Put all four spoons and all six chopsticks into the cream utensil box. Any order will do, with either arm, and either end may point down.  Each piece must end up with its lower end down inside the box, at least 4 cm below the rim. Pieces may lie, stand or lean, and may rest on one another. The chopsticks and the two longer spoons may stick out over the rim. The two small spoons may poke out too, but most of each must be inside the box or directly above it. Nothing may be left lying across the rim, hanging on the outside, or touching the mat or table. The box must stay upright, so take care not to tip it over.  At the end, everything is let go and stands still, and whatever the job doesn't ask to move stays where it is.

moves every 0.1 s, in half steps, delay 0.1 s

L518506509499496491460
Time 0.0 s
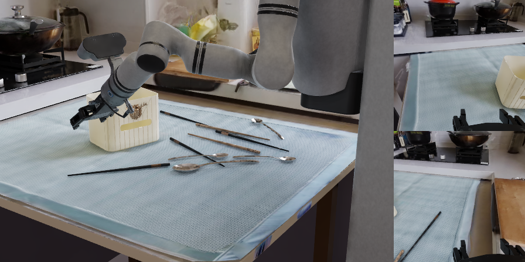C519 R527593682424559527533499594063e611553611 L435594547449560562576497565063e530552490

L537514516498494482460
L556522525494492473470e505500497
L561524526492488467489e495498493
L557522524490488468500
L551520521490486468500
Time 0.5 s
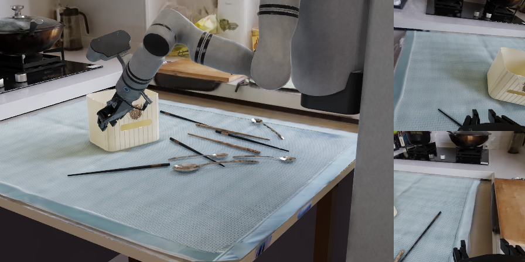C519 R527593682424559527533499594063e611553611 L448599551460574554565482574022e529553491

L549516525490486471500
L549516525490486471500e463494506
L549516525488484469500e454490500
L545516515485486471500
L544516518485484471500
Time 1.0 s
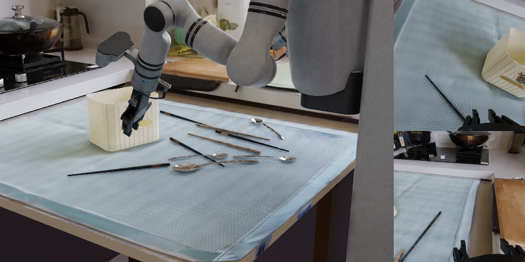C519 R527593682424559527533499594063e611553611 L460603557475588541545473585022e521552496

L546516522485482471500
L546514524485482471500e453486527
L546514524486482473500e450482522
L541516518483482475500
L545516520481480476500
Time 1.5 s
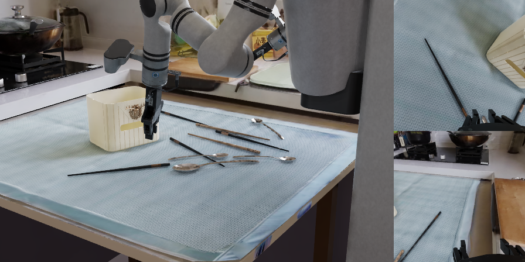C519 R527593682424559527533499594063e611553611 L471608561491596527523475594022e512549504

L550516524481480476500
L551518525481480476500e465478541
L554520526480480478500e464474539
L550518524479482480500
L533510516489490488500
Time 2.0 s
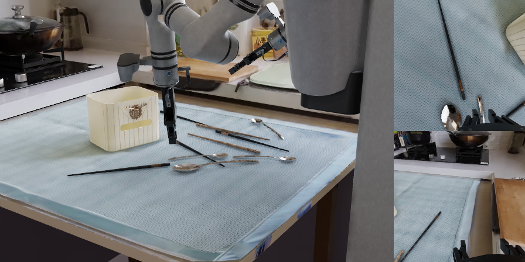C519 R527593682424559527533499594063e611553611 L484613566509599510499490600022e505545516

L529508517492494491500
L531512513489490491500e484484516
L531512517492494491500e480484514
L517508508495498496500
L512508506
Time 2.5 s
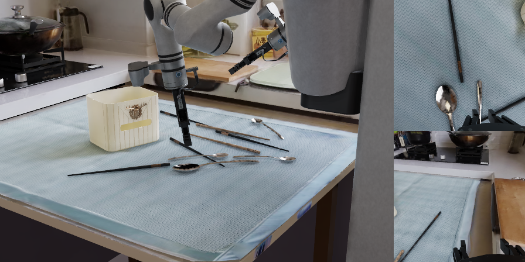C519 R527593682424559527533499594063e611553611 L492616570517599502490499600022e503542522

L515510507
L515510507e488494494
L512508504e483492490
L506506501
L507506503
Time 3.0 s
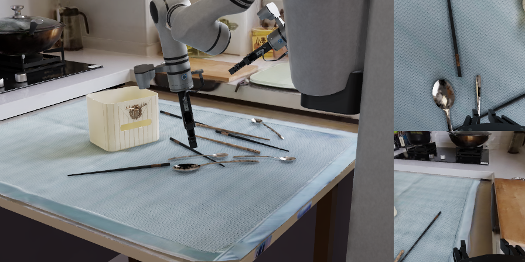C519 R527593682424559527533499594063e611553611 L495618571517599502490500600022e501541522

L512508504
L509506503e488492494
L503504501e483490492
L496500498
hold
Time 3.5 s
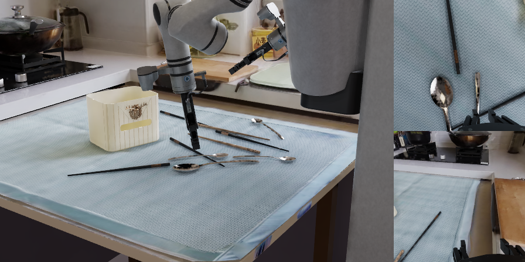C519 R527593682424559527533499594063e611553611 L496619572517599502490500599022e500540521

hold
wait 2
L500506500500498500500
L500510500500496500500
L501512497
L503514498500496500500
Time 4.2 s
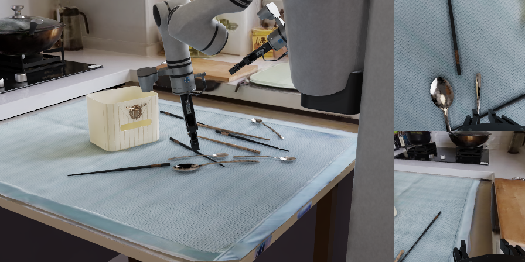C519 R527593682424559527533499594063e611553611 L496620572517599502488500599022e500540520

L503514498500494500500e487494492
L502514499e484490491
L496512498
L498512501500498500500
L501512502
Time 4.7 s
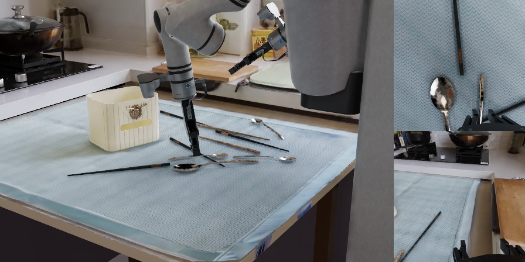C519 R527593682424559527533499594063e611553611 L496623571517599503485500599022e499540519

L503510501
L500508500e486490497
L500506500e483488497
L496504501
L498504501
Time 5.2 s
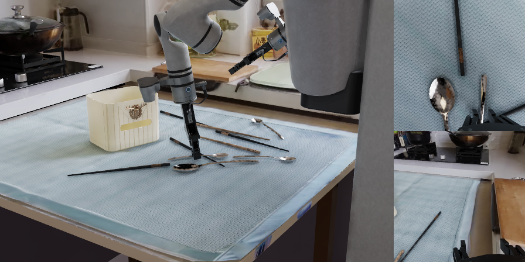C519 R527593682424559527533499594063e611553611 L497625571517598503485500599022e497539519

L500506500
L500506500
L501506502
L501506502e490490500
L501506502e487490499
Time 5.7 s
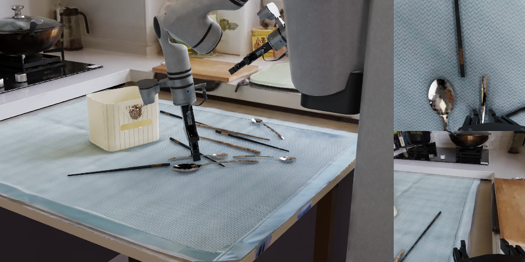C519 R527593682424559527533499594063e611553611 L496626572517598503485500599021e497539519

L500500500
hold
L500498500
hold
L500502500500500500490
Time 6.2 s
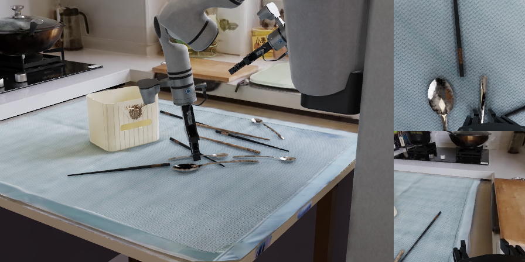C519 R527593682424559527533499594063e611553611 L497626572517598503485500599020e496537519

L500504500500500500490
L500506500500500500483
L500506500500500500488
hold
hold
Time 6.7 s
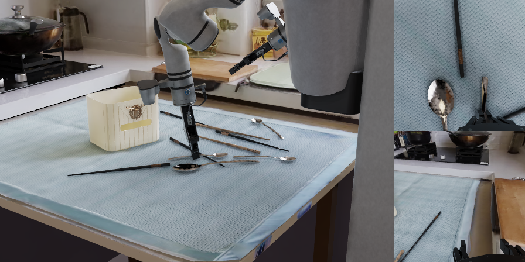C519 R527593682424559527533499594063e611553611 L496627572517598503485500599005e495537519

L500488500
L500472500
L500448500
L498432501e472476495
L497456502e479480498
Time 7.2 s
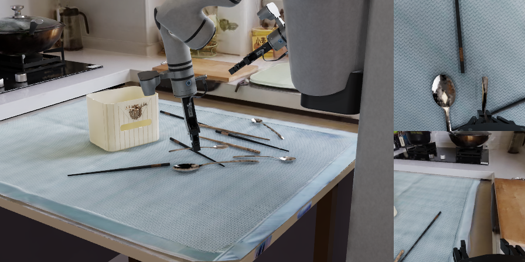C519 R527593682424559527533499594063e611553611 L497617572518598503484500599005e494536518

L496486501
hold
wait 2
L484482511
L470464523
L451438541508506504496
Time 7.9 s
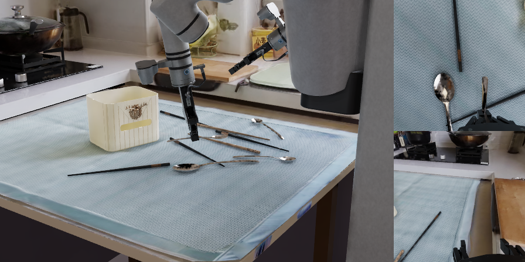C519 R527593682424559527533499594063e611553611 L495614573517598502485501599005e490532519

L442424550512514506496
L437424550518520512496
L442428550521524517496
L449436545522524519496
L449440545522526519496
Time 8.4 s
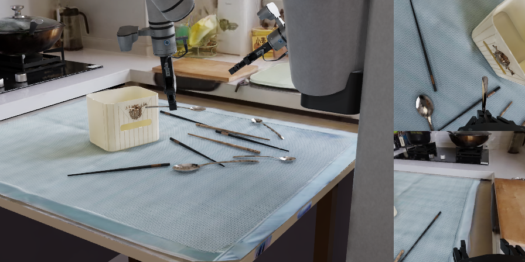C519 R527593682424559527533499594063e611553611 L481596584509599513502487599005e484523522

L452446540520526518496
L453448542521524520496
L456452542519524521496
L454454539518524522496
L452456540519524524496
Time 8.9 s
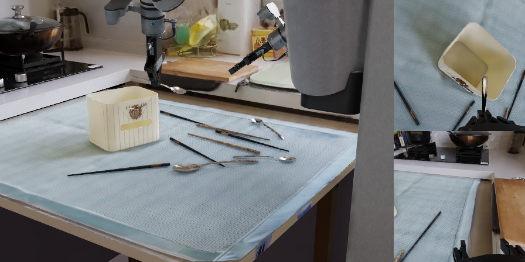C519 R527593682424559527533499594063e611553611 L470584594497596529529473592005e481517520

L452456543519522524496
L451462541516522523496
L449464542515522526496
L446474545515522526496e504508502
L445484547514522527496e507512503
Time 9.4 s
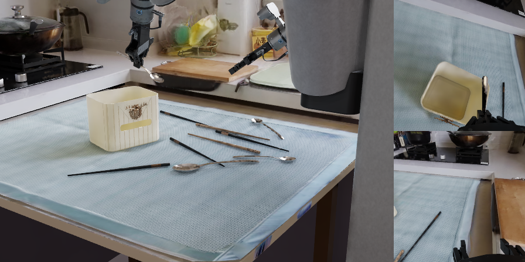C519 R527593682424559527533499594063e611553611 L458574605485588545555470578005e479515518

L450514544514518527496
L455536541512520528496
L476534519506510515496
L487540509506508515496
L488556511508516522496
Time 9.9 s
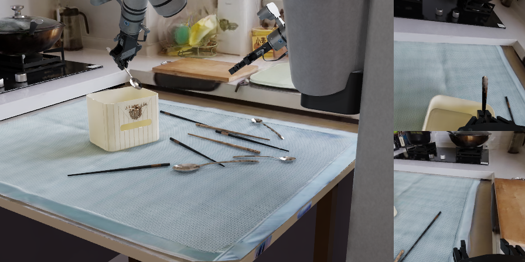C519 R527593682424559527533499594063e611553611 L447578614475579556572477566005e482521517

L493560505506512515496
L496556501506508515496
L498556501505510518496
L504560495503510515496
L502544499504506512496
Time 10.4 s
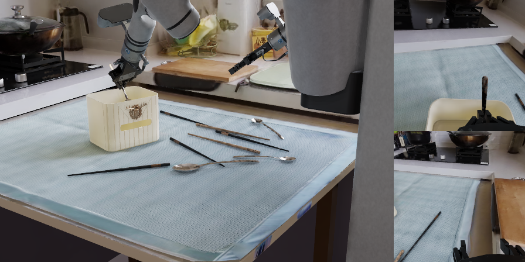C519 R527593682424559527533499594063e611553611 L446593615468571563582488556005e488531512

L502524499503502505496e520522494
L503520501502502503496
L500520500
L502524496
L503520498
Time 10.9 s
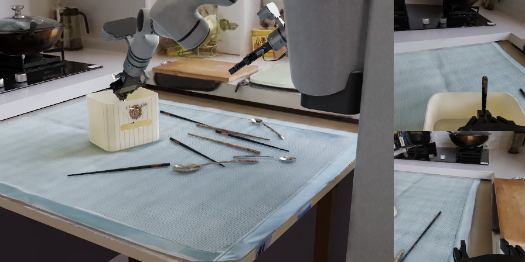C519 R527593682424559527533499594063e611553611 L446599615467569564583489554005e491535511

L502516499
L502514499
L502514499501502502496
L502514499
L502512499
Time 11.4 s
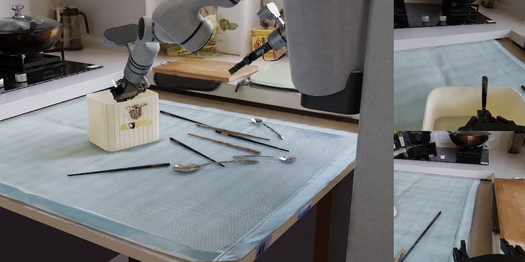C519 R527593682424559527533499594063e611553611 L446603614467569565584490554005e492536511

L503504501500500500517
L503502501500500500517
L503500501500500500513
hold
hold
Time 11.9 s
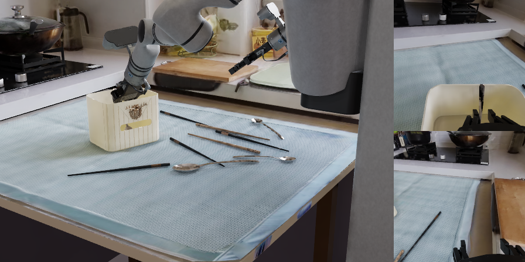C519 R527593682424559527533499594063e611553611 L446603614467569565584490554020e492536511

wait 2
L504474495497498495500
L509448492495496489500
L527422479491492484500
L547418463487488477500
L556442461487488477500
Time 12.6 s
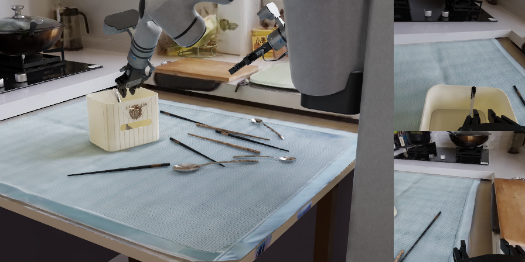C519 R527593682424559527533499594063e611553611 L452593611472575560580484558020e489533510

L556470461486488480500
L560486464486490480500
L561492468488490482500e505504514
L562502467486488480500e510510518
L561508472488490482500
